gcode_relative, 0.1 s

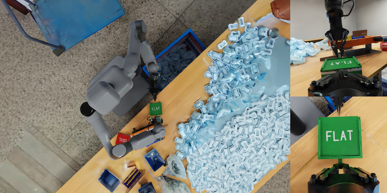R 405 77 22, -19 16 -97, 63 77 0, 9. L 306 158 33, 77 -63 -11, -64 -77 -8, 0. Camera 153 167 2011, 3 -2 -100, 69 72 1

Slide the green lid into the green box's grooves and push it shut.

T1 G91 G1 X0.6 Y0.2 Z0.0 A0.0 B0.0 C0.0 S0.0
T2 G91 G1 X-2.4 Y2.3 Z0.5
